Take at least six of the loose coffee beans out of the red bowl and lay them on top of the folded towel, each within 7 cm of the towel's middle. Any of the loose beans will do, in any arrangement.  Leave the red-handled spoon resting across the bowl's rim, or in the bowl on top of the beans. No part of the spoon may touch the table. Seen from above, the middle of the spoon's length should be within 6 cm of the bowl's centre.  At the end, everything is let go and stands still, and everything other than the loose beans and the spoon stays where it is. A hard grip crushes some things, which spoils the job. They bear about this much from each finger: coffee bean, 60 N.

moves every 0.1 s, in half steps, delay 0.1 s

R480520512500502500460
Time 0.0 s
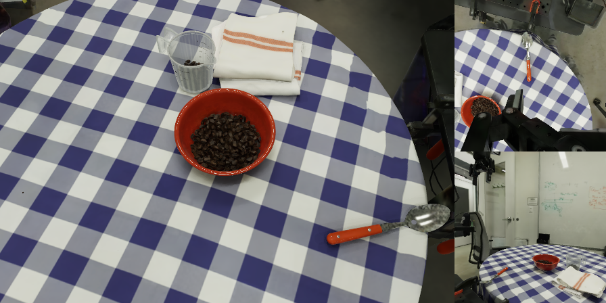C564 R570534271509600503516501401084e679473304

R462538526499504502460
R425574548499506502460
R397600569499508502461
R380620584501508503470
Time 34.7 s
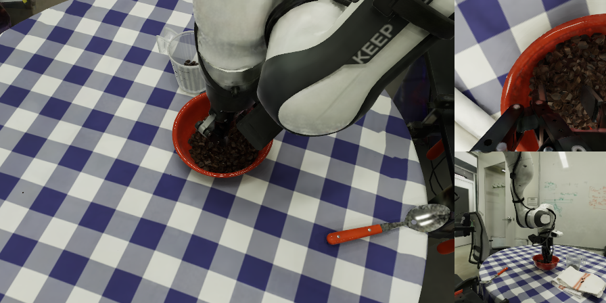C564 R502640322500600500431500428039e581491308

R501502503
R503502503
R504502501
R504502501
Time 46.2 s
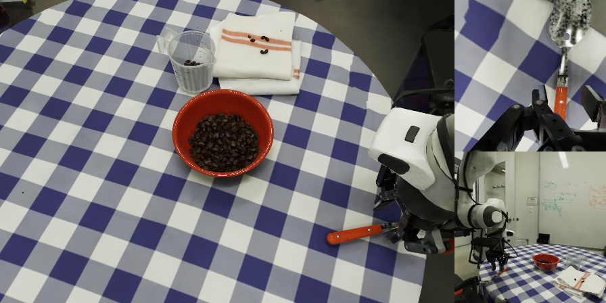C564 R559638283499600499522499403039e603473297

R490530498
R491520501
R491516501
R494514500
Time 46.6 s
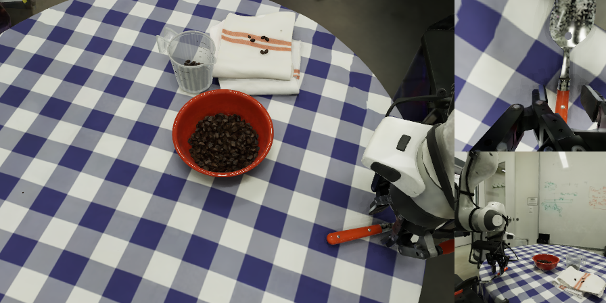C564 R559641283500600499522500403039e599476296

R494514500
R496512499
R498510499
R498506499
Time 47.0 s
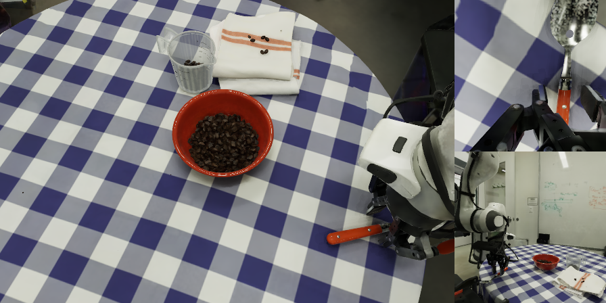C564 R558642283500600500522500402039e598476295

hold
hold
hold
hold
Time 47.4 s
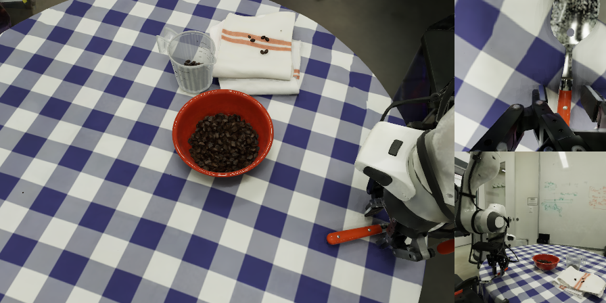C564 R558643283500600500522500402039e597477295

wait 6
R502496501500500500462
R502496501500500500462
R502496501500500500466
R502496501500500500475
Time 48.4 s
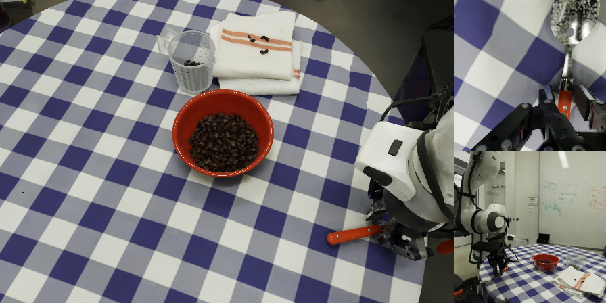C564 R558643283500600500522500402021e597477295

R502498501500500500484
R504498501500500500487
R504498501500500500487
R504498501500500500487
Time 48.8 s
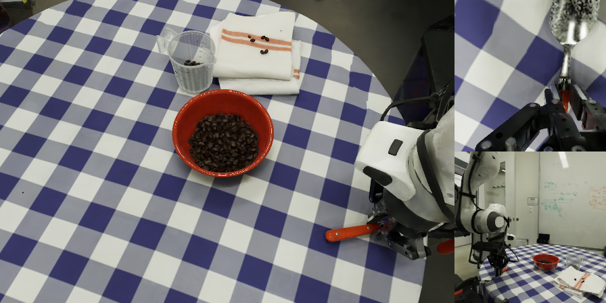C564 R557643283500600500522500402014e597477295

hold
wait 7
R500476500
R500454500
R497404503
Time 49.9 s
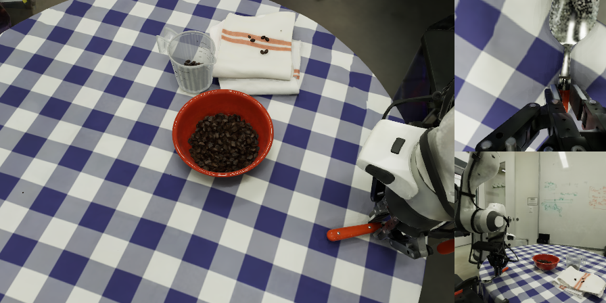C564 R557642283500600500522500402014e601475296

R495362507
R452362535
R414378560
R379422581
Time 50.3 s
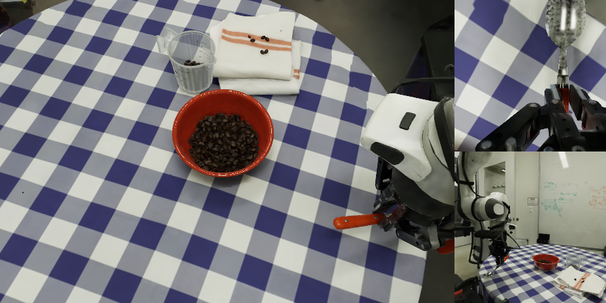C564 R552625285499600500521501402013e613469300

R358464586
R343496586
R335516585496500494490
R330528581496500494490
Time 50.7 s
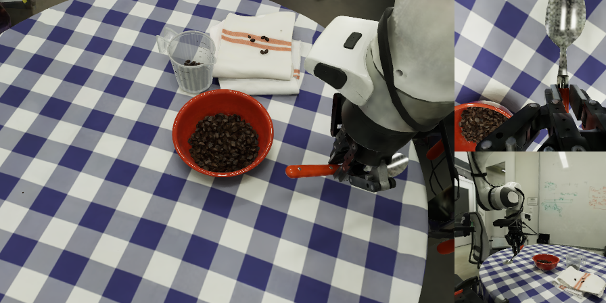C564 R535616297496600502521502402013e616468304

R329534578495500496490
R338536571495498496490
R349534565495498496490
R369544553493498495490
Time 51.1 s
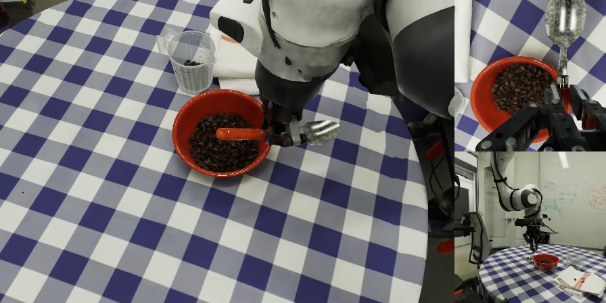C564 R513616311495600502521503402013e603474307

R383552544493500495490
R413568528493500497490
R438580514493500497490
R462580502493498495490
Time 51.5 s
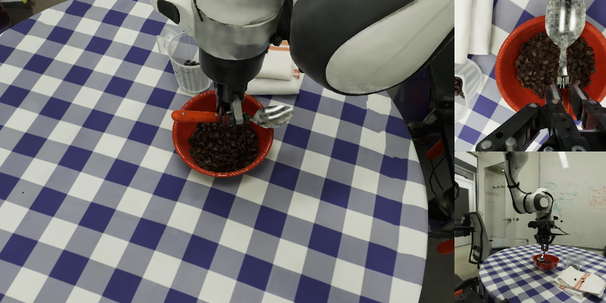C564 R498620318495600502521503402013e593480310

R473572498493498497490
R478554496494500500490
R480540496
R483534495
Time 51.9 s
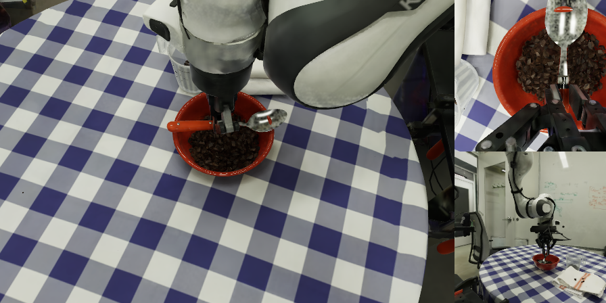C564 R497626319497600501521502402013e587485311

R483532495
R484532496
R486530497
R489524496
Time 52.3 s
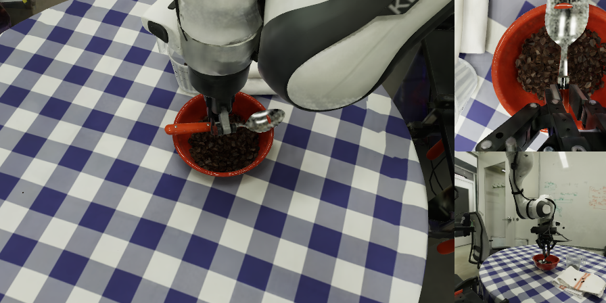C564 R496628319496600500521501402013e586486311

R493514495
R495502496
R500494496
R503494497
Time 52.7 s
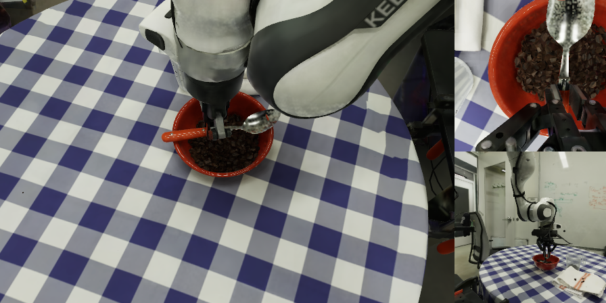C564 R494631319496600499521500402013e584488312

R503494497
R505494498
R504494500
R504494501
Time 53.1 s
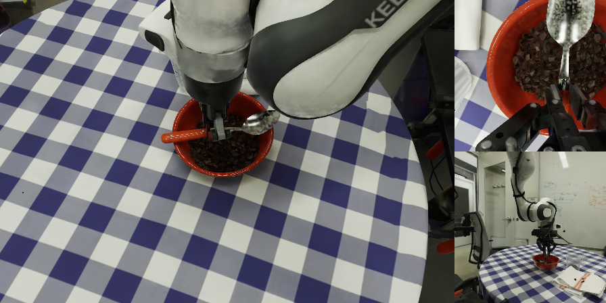C564 R494631318496600499521500402013e584488312

R504494501
R504494501
R504494501
R504494501501500498540
R504494501501500498540
R506494502501500498540
R506496500501500498540
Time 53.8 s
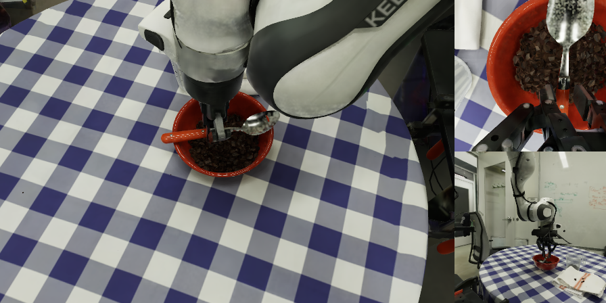C564 R494630318495600499521500402032e584488312

R506498500501500498540
R506500500501500498540
R506500500501500498534
R504500500500500500525
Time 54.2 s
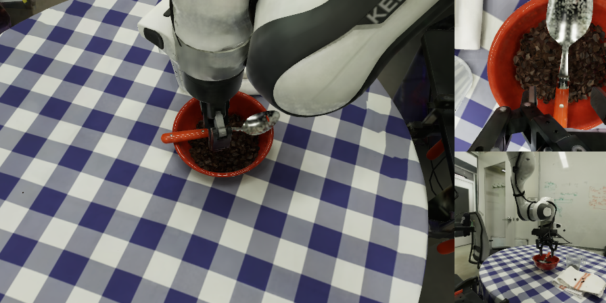C564 R494630318496600499521500402062e584488312

R504500501500500500517
R502500501500500500508
hold
hold
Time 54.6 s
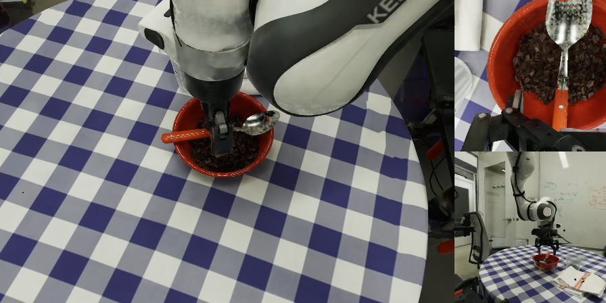C564 R494630318496600499521500402084e585487312

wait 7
R500474500
R500446500501500498500
R509398499
R518358499501500496500
R530352495501500496500
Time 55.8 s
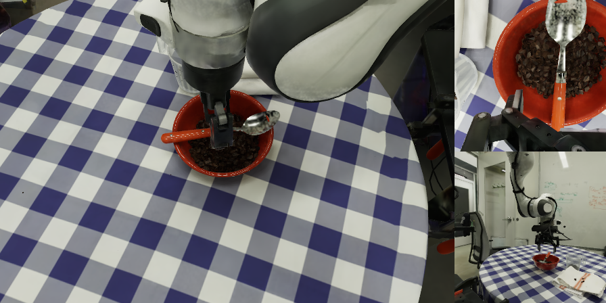C564 R494620319497600499521500402084e590483311

R544360492502500494500
R548398487
R546430486
R531466487
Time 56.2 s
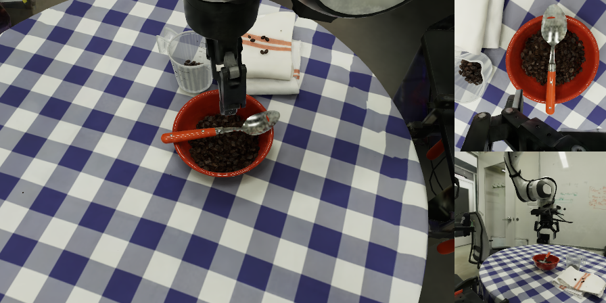C564 R499602319499600500521500402084e600475310

R518488488
R507500488
R500504489
R496502490
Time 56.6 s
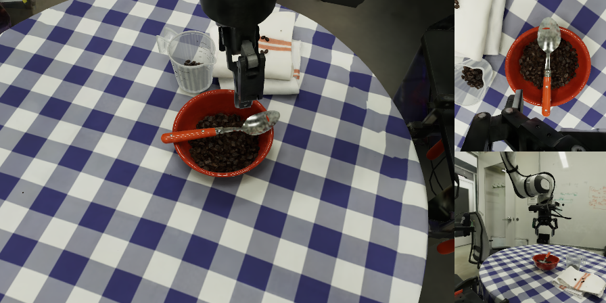C564 R503599319500600500521500402084e605472309

R494500493
R493500495
R494500498
R494500500
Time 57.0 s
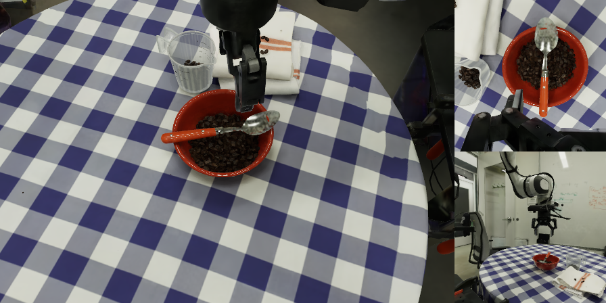C564 R503599317500600500522500402084e605472309

R494500500
R494500500
R493500501
R493500501
R494500500
R496502500
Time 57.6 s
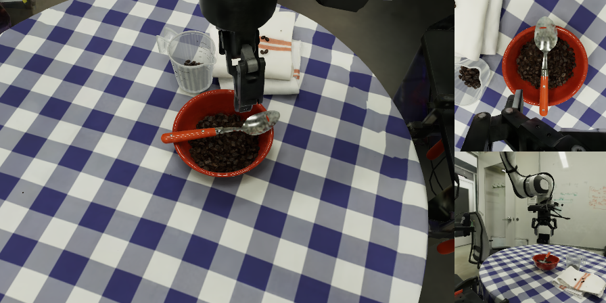C564 R502599317500600500521500402084e605473309

R497504501
R497504501
R497504501
hold
hold
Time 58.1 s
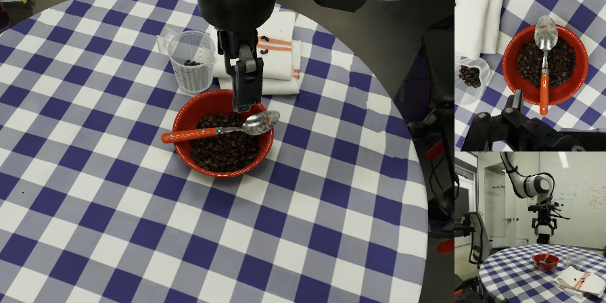C564 R502599317500600500521500402084e604473309

hold
hold
hold
hold
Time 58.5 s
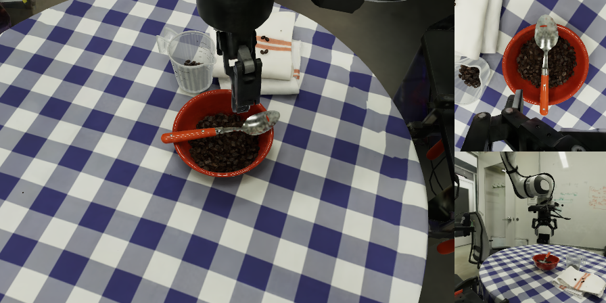C564 R502599317500600500521500402084e604473309

hold
hold
hold
hold
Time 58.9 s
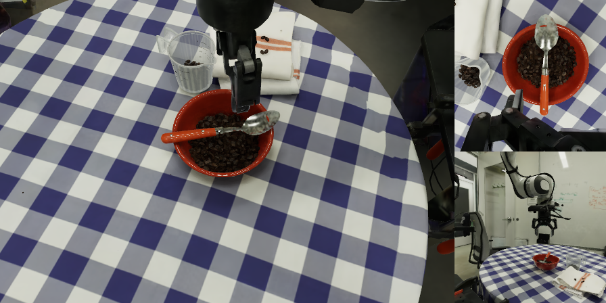C564 R502599317500600500521500402084e604473309

hold
hold
hold
hold
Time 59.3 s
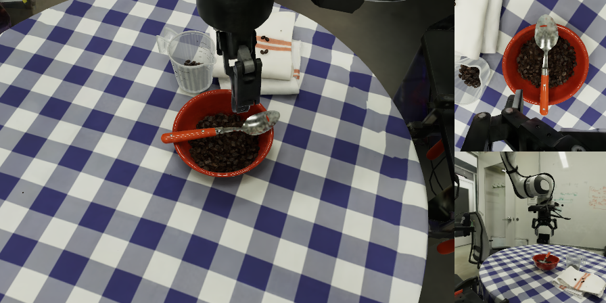C564 R502599317500600500521500402084e604473309

done
